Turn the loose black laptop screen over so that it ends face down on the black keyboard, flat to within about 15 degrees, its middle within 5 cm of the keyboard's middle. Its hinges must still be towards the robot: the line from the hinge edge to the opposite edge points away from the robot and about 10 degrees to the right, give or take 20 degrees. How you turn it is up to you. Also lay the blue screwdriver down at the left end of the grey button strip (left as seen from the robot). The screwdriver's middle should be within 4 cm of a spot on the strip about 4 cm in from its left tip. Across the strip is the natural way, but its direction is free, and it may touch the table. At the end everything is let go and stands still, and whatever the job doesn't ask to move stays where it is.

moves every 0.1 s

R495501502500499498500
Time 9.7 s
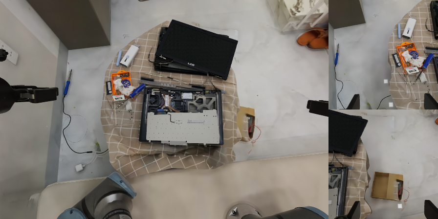C571 R599604288504588547600500492088 L418601301503587549599502490088

R491502505501498497500
R477506512502494493495
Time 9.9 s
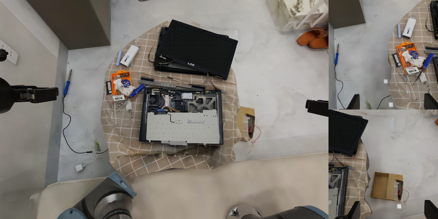C571 R598604289505588548600499492088 L418601301503587549599502490088

R465509519502491489495
R448515529504486483488
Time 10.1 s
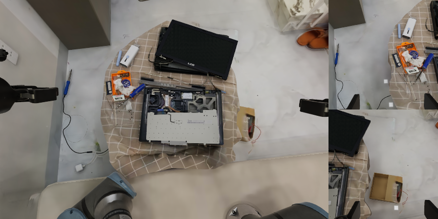C571 R594605291507587548600495496086 L418601301503587549599502490088

R434520538505482478488
R422527546506479473484
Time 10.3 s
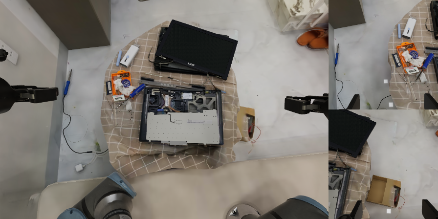C571 R587608295511586550599486502081 L418601301503587549599502490088

R414531551506477471486
R410536555507475469484
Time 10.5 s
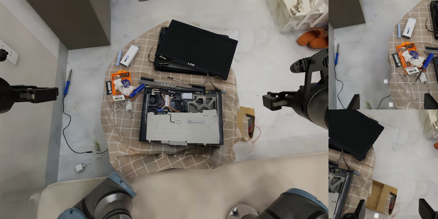C571 R577611302516583553596474511074 L418601301503587549599502490088

R409538557507474468486
R410542558507474468484
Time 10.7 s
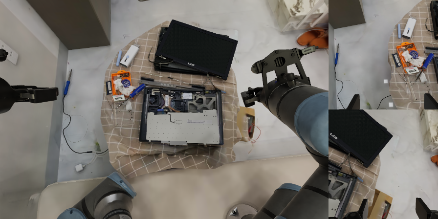C571 R567616309521579558590461520067 L418601301503587549599502490088

R411545559507474468486
R414550560507474468487
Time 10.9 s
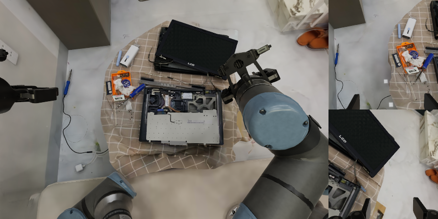C571 R556621316525574562581449529060 L418601301503587549599502490088

R416554560507474468490
R421559560507474467495
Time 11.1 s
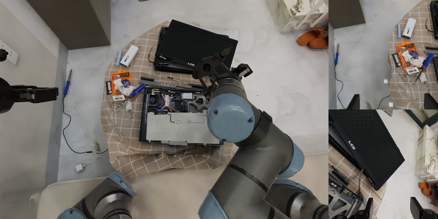C571 R546627324527569567570438535054 L418601301503587549599502490088

R425563561507474467500
R435566558506476468500
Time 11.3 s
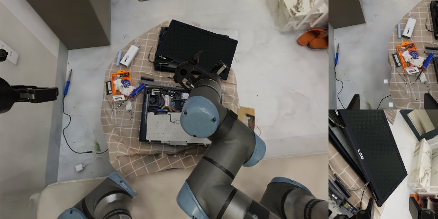C571 R537635332529563572556428541052 L418601301503587549599502490088

R443568555506477470500
R456567549505481475500
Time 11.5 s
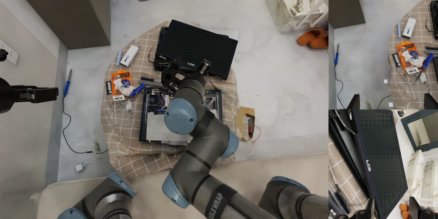C571 R529643339529558576543421544052 L418601301503587549599502490088

R467564543504484479500
R479557534503489486500
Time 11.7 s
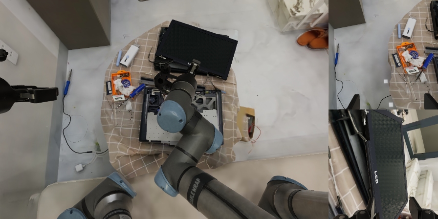C571 R525650344528554579532417545052 L418601301503587549599502490088

R488550527502493491500
R495539519501496495500
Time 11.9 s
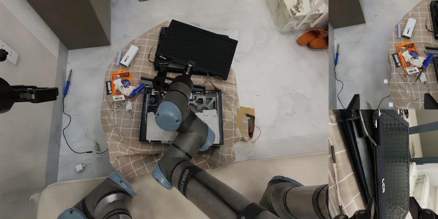C571 R523657348528552581527415545052 L418601301503587549599502490088

R499530514
R500519509
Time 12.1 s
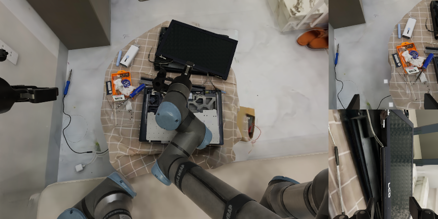C571 R523660350528551581525414545052 L418601301503587549599502490088

R501512505
R500507503
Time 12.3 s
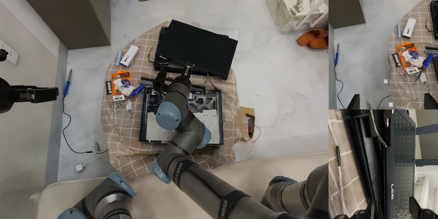C571 R523662350528551581525414545052 L418601301503587549599502490088

R500503501
hold
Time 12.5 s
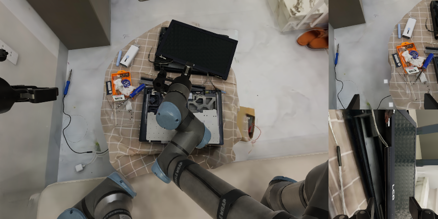C571 R523662350528551581524414545052 L418601301503587549599502490088

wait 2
R502504503
R504506506
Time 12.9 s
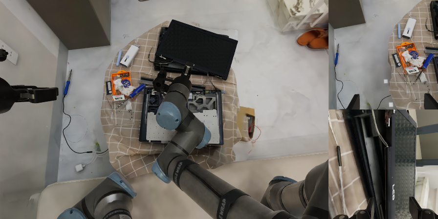C571 R523663351528551581524414545052 L418601301503587549599502490088

R507511515500501500500
R510514522
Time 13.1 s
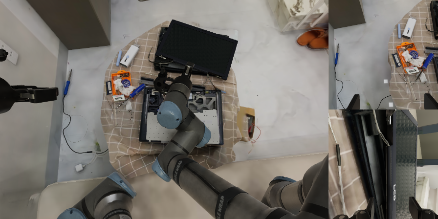C571 R524664352528551581524414545052 L418601301503587549599502490088

R511513529500502500500
R512512534
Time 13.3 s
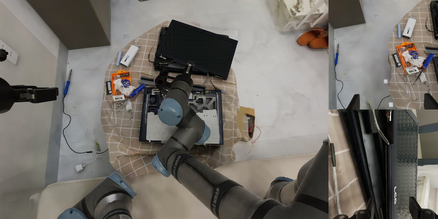C571 R525666355528551581525414545052 L418601301503587549599502490088

R512508533
R511506532
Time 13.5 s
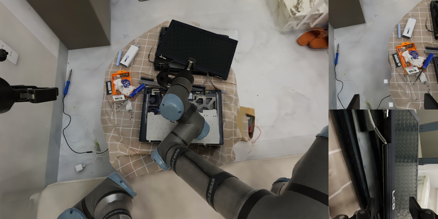C571 R526667359529551581525414545052 L418601301503587549599502490088

R509503525
R507502519
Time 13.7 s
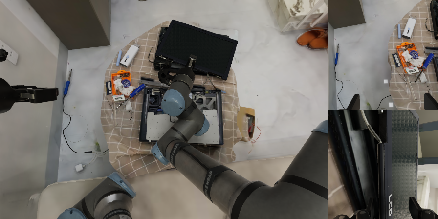C571 R528667362529551581525414545052 L418601301503587549599502490088

R505501513
R503500508
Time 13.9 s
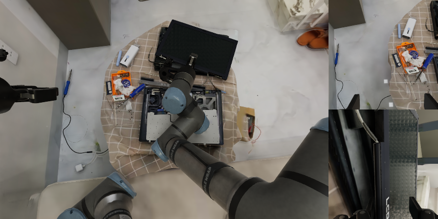C571 R528667364529551581525414545052 L418601301503587549599502490088

R501498505500500499480
R500495503501500498480
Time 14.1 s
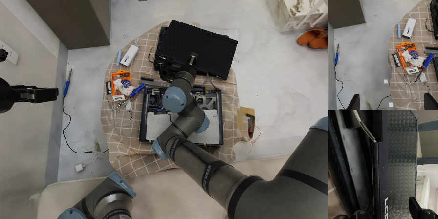C571 R529667365529551581525414545052 L418601301503587549599502490088

R500489502503500496480
R500484502504500494490
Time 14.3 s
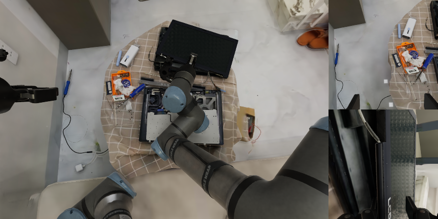C571 R529667365530550581524414545038 L418601301503587549599502490088

R499478502506500492490
R499474502507500491500
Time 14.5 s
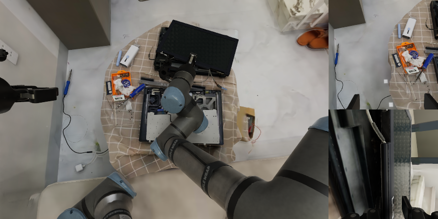C571 R529664365532548582521412543032 L418601301503587549599502490088

R499472502508500491500
R499472502508500490500
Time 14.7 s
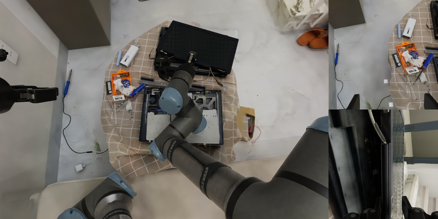C571 R529661365533544584517410540032 L418601301503587549599502490088

R499475502507500492468
R499479501506500493468
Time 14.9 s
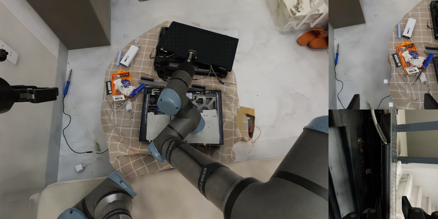C571 R529658365535540585514408537032 L418601301503587549599502490088

R499485501504500495468
R499489501503500496490
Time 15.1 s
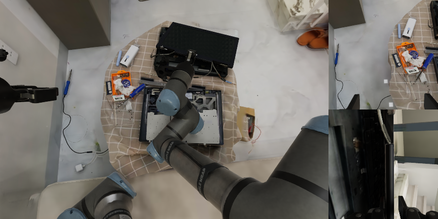C571 R529656365536537586512407536018 L418601301503587549599502490088

R500493501502500498478
R500495501501501499488
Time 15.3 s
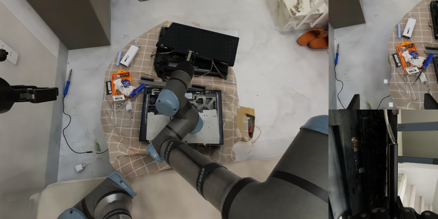C571 R529655366536536586510407535013 L418601301503587549599502490088

R500497500501501500487
R500498500500501500487
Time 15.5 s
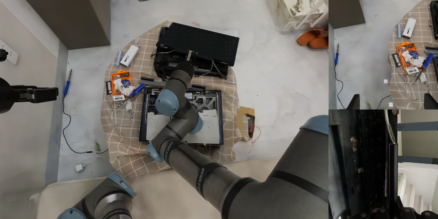C571 R529655366537536586510407535013 L418601301503587549599502490088

hold
R499498500
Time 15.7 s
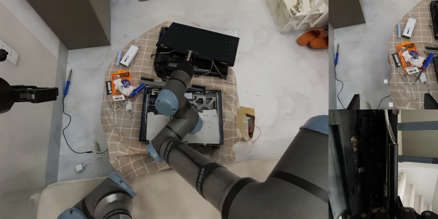C571 R529655366537536586510407535013 L418601301503587549599502490088

R499497500
R499497500
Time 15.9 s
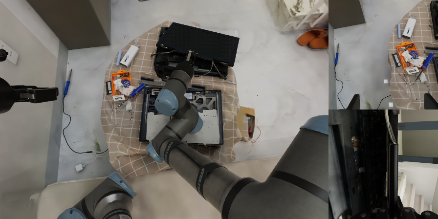C571 R529655366537537585510407535013 L418601301503587549599502490088

R499497500
R499497501
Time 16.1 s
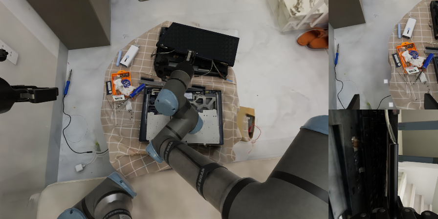C571 R529655366537537585510407535013 L418601301503587549599502490088

R500497501
R499493500
R499490500
R499481499
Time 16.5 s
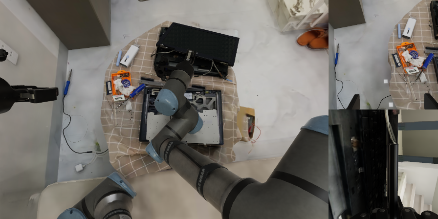C571 R529655365537537585510407536013 L418601301503587549599502490088

R498472498
R498461497499500502490
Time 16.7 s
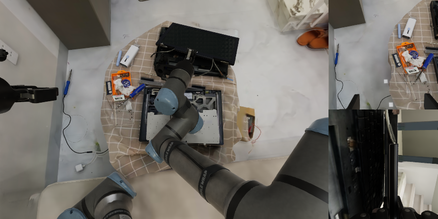C571 R528652365537537585510407536013 L418601301503587549599502490088

R497452496497500503490
R497443495491500506490
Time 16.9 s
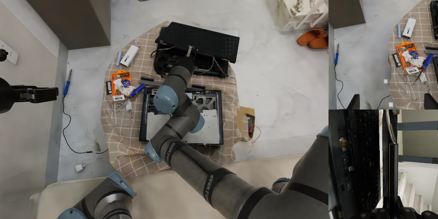C571 R528647365537538585511408537013 L418601301503587549599502490088

R497436493487501508490
R497431492481501510490
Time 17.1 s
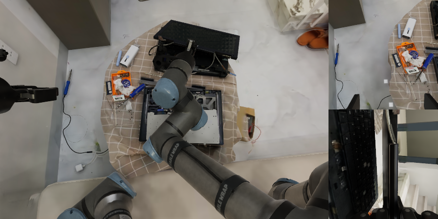C571 R527640364535544583513410542013 L418601301503587549599502490088

R498427491476501512490
R498424490472501514490
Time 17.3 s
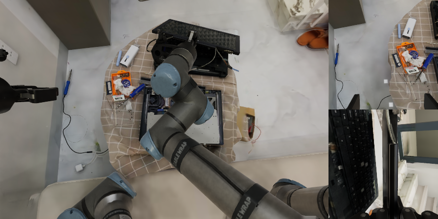C571 R526632364533553578517415550013 L418601301503587549599502490088

R498423489469501515490
R499424488468503518490
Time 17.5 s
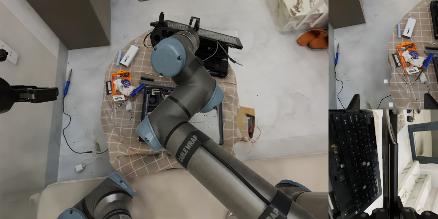C571 R526624363530564570523424560013 L418601301503587549599502490088

R499425487467505520490
R499430487469511523490
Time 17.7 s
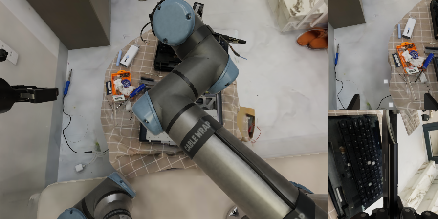C571 R525615362525576560529435570013 L418601301503587549599502490088

R499434488471517525490
R499445489474525527490
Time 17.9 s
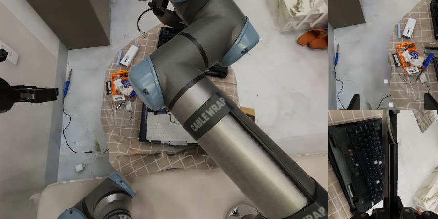C571 R525607361520585549540447575013 L418601301503587549599502490088

R499452491478532527490
R499464493483540526490
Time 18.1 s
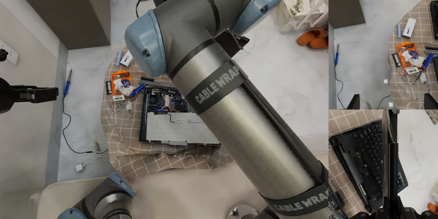C571 R525602360516591538555460574013 L418601301503587549599502490088

R499474495487546525490
R500483497494553523490
